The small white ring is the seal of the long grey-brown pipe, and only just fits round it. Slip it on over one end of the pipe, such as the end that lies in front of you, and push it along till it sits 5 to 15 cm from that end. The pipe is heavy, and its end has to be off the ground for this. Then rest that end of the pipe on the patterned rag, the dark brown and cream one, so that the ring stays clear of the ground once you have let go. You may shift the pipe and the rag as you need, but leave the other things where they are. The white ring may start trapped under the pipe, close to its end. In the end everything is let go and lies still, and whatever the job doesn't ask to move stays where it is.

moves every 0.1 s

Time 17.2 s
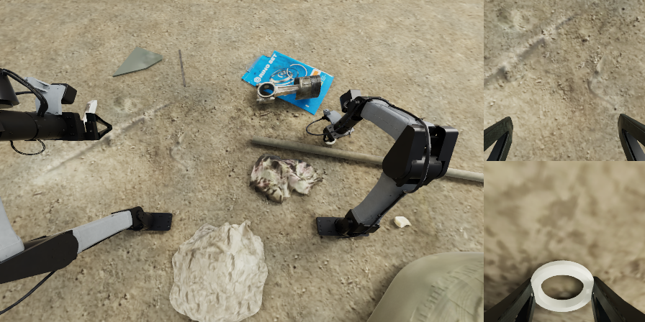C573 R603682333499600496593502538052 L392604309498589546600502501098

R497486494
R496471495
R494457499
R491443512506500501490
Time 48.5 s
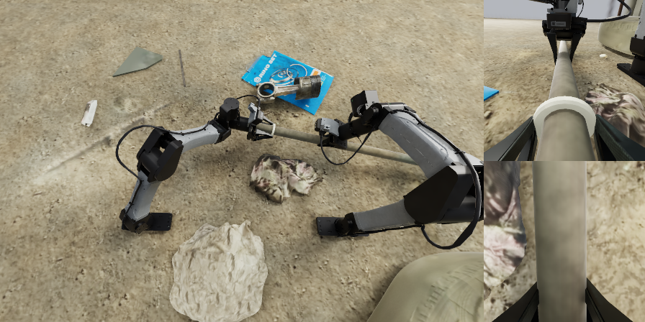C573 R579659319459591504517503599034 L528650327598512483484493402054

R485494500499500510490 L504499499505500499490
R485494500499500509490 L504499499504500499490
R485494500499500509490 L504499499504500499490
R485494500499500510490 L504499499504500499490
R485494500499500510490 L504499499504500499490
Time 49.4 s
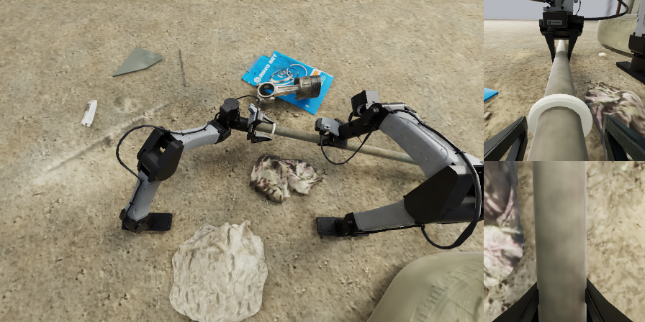C573 R579659320459591505517502599034 L528650327598512482483495402071

R485495498498499510490 L504497500
R485495498498499510490 L504497500
R485494498499499510490 L490492503
R485494498499499510490 L476488506
R485494498498499510490 L469486508
R485495498498499510490 L459472512505499498500
R485494498499499510490 L451455517508499496500
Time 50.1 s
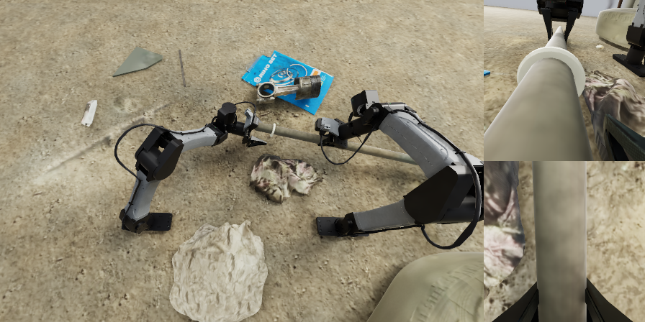C573 R579659320459591505517502599034 L521658326597517481483487402071

R485494498499499509490 L454446517510499494500
R486498484498498508490 L456445510512501497500
R488501469497497506490 L457453501512503502500
R488502467497497506490 L466458499514503500500
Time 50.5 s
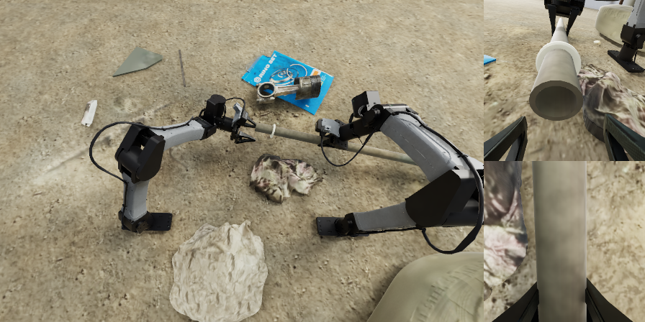C573 R578658317458591506516501599034 L510653327595524480484483403071

R490508457495496504490 L468457498520504501500
R493514453494496502490 L466462494519505506500
R495517459493496501490 L472461499521504502500
R498519458493497499490 L475453506528504500500
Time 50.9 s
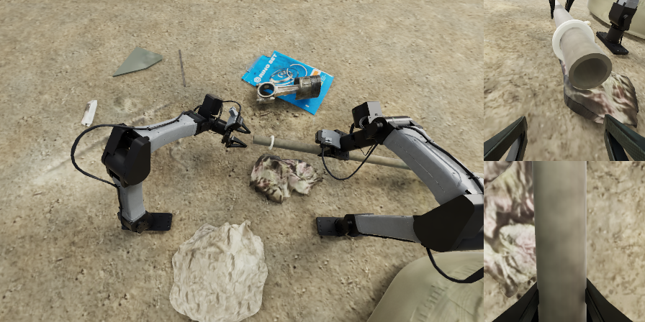C573 R577657307458591504512501599034 L501654320589538473480478404071

R502521456493497498490 L471453505526504504500
R503521461493498497490 L476455508524503502500
R505525459492498496490 L475456510527504503500
R507530459492498494490 L470461505524504507500
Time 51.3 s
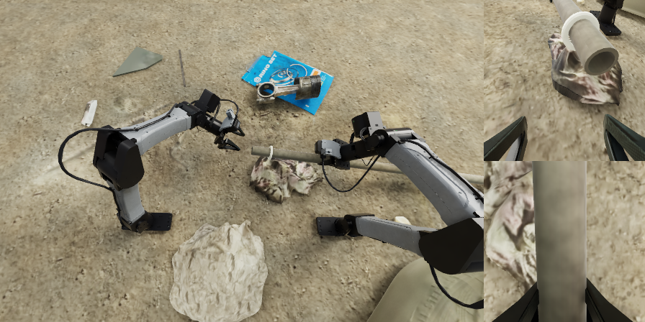C573 R575657298458591503508501600034 L495652316582549471477481405071

R509537463491499492490 L465464502524504511500
R510543471491499491490 L465463503525505511500
R511548483492501490490 L475464509523503505500
R513550487492501489490 L485467515520502499500
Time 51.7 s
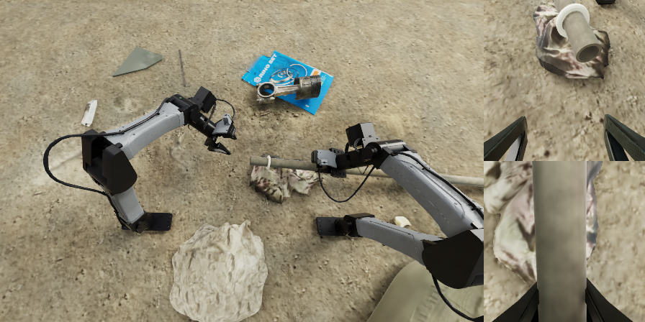C573 R574663292460592503506500600034 L486650311569566471473486405071

R515550485491501488490 L490470516516500496500
R517553483488501487490 L492471514512499496500
R522553480485502485490 L493470513511499495500
R526553477483502483490 L493469512510499494500
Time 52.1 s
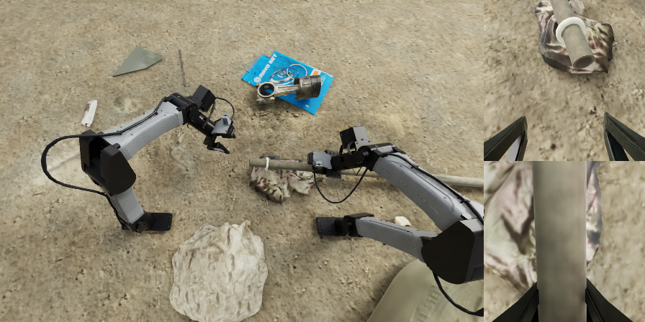C573 R574669293462593503506499600034 L485650312568569473472490405071

R531552475483502481490 L495471510508499494500
R536553474483503479490 L497478507506499496500
R536552473483503478521 L499489503503500498500
R537550472483503478521
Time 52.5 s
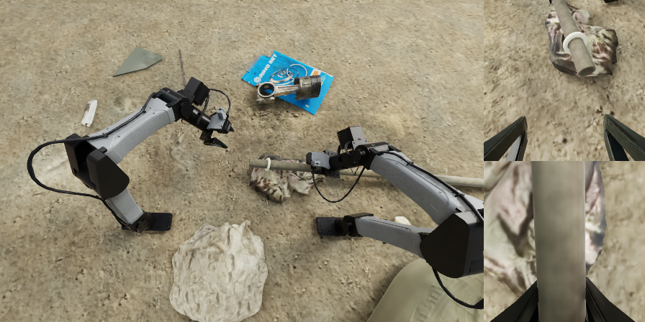C573 R574671293463593501507502600035 L484642315571567479473500404071

R535545474483502478538
R533544472483498478521 L500502499
R530539473484496478510 L500502499
R528537472484494478500
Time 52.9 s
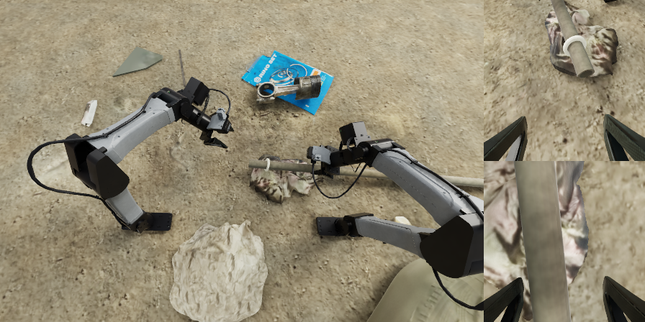C573 R573667296461592504514502599073 L484642315571567479472500404071

R527527474486493480500
R527519476489493483500
R529525477489493482500
R528527479490493483500
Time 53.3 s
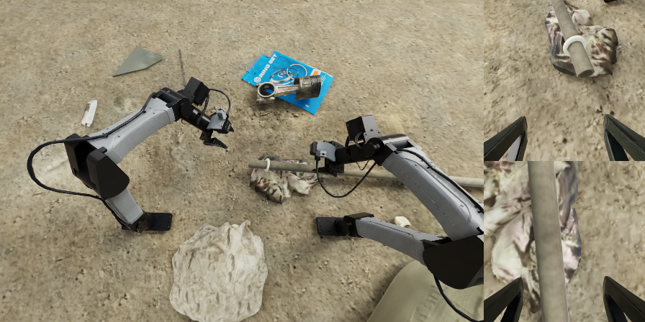C573 R570655297456589507513499599073 L484642315571567479472500404071

R529531480488493482500
R528531482489493482500
R529540484489493481500
R531545484488493480500
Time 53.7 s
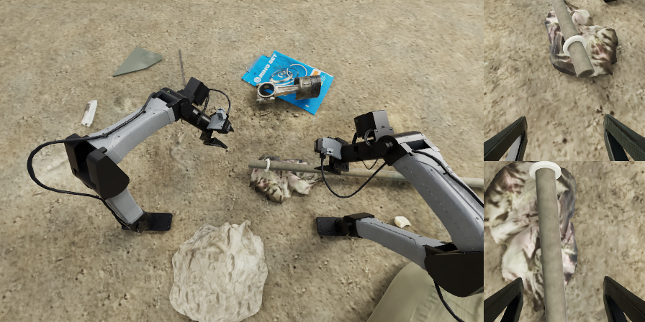C573 R568647296451587509512496599073 L484642315571567479472500404071

R531548484487493479500
R532547486487494479500
R532548487488494479500
R532551488487494479500
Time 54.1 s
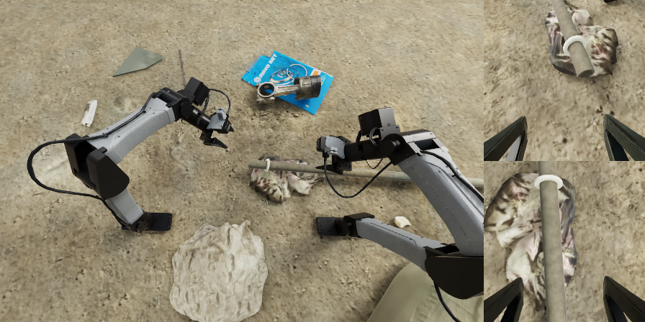C573 R567642296448585510511495599073 L484642315571567479472500404071

R532553488487494478500
R532553489487495478500
R532554489487495478500
R533555490487495478500
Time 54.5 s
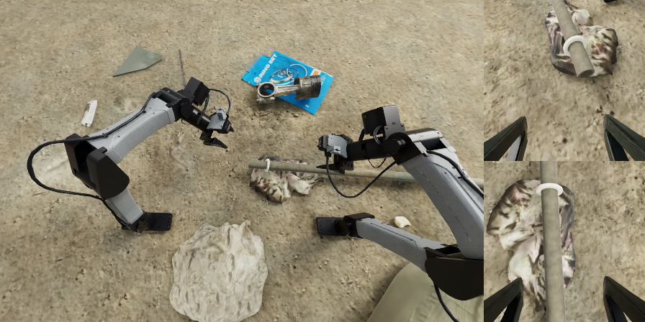C573 R566639296447584510510494599073 L484642315571567479472500404071

R533558490487495477500
R534561490486495477500
R534563490486495476500
R534563490486496476500
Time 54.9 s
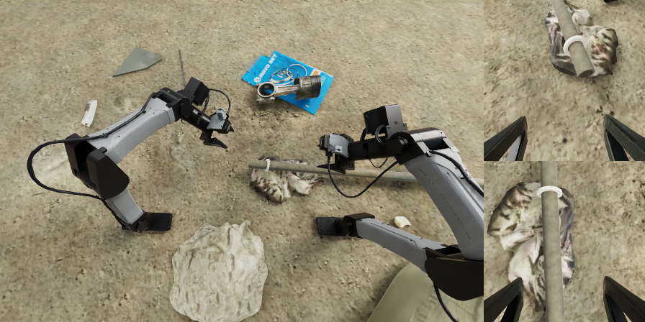C573 R566638296446584511510494599073 L484642315571567479472500404071

R534563490486496476500
R534563490486496476500
R533563490486496476500
R530558490487496478500
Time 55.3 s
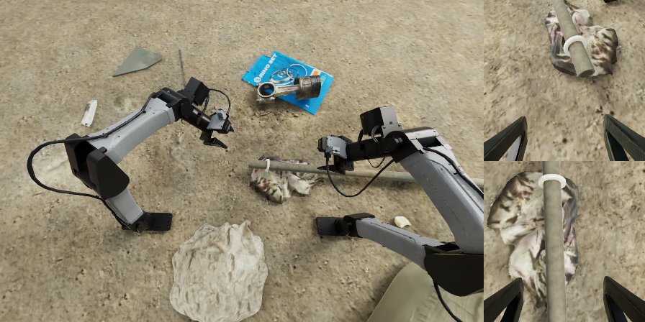C573 R567642295449585507508497600073 L484642315571567479472500404071

R527548492490497480500
R524534495494498483500
R520523498497499486500
R516514501499500488500
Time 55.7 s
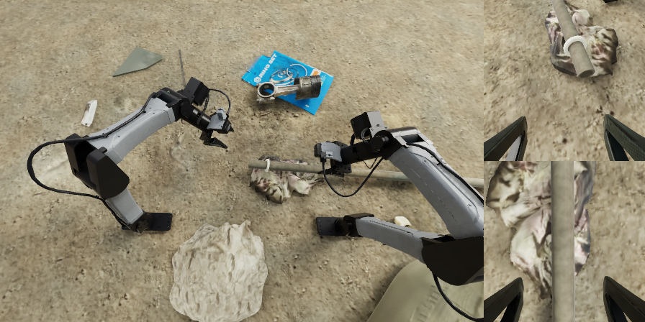C573 R571651293457590498504504600073 L484642315571567479472500404071

R513509501500501491500
R510506501500501493500
R506504501500501495500
R504502501
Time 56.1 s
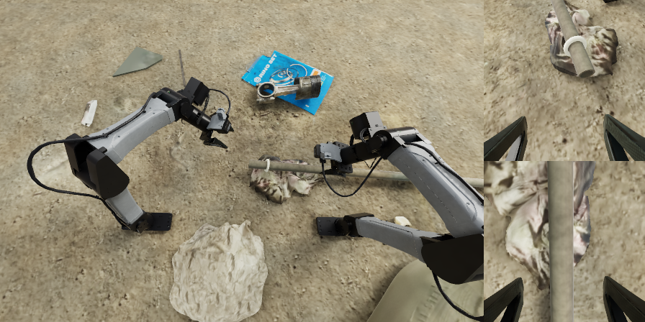C573 R575653293464593498505504600073 L484642315571567479472500404071

hold
hold
hold
hold
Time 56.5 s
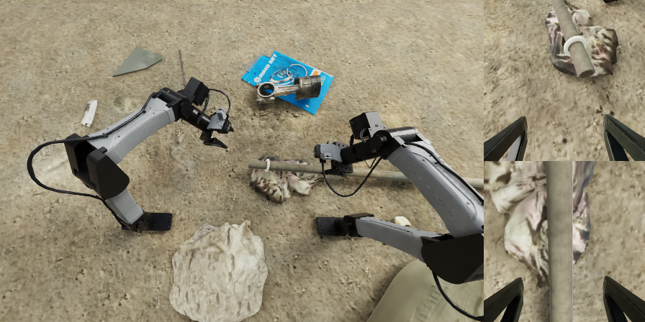C573 R575653293465594498505504600073 L484642315571567479472500404071

hold
hold
hold
hold
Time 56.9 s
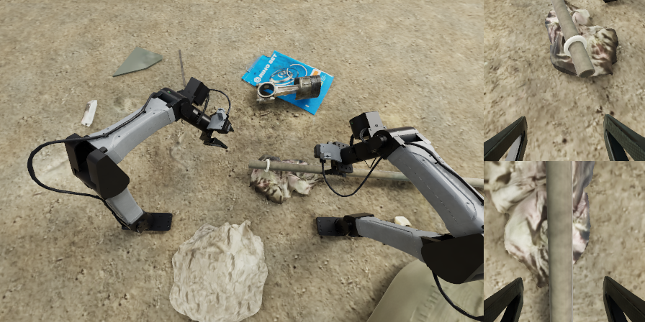C573 R575654293465594498505504600073 L484642315571567479472499404071

hold
hold
hold
hold
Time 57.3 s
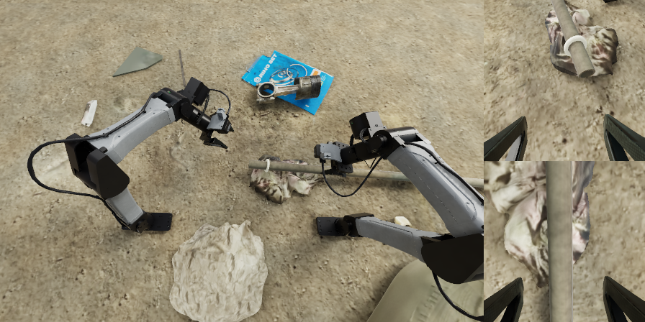C573 R575654293465594498505504600073 L484642315571567479472499404071

hold
hold
hold
hold
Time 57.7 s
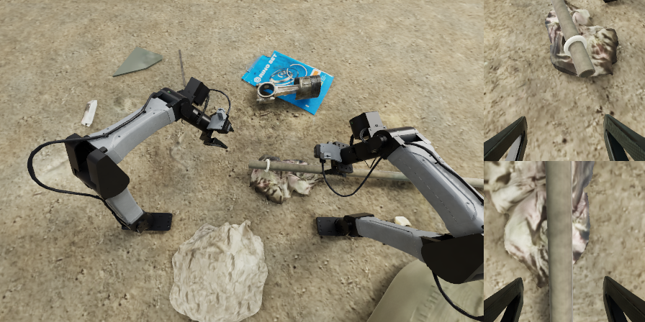C573 R575654293465594498505504600073 L484642315571567479472499404071

done
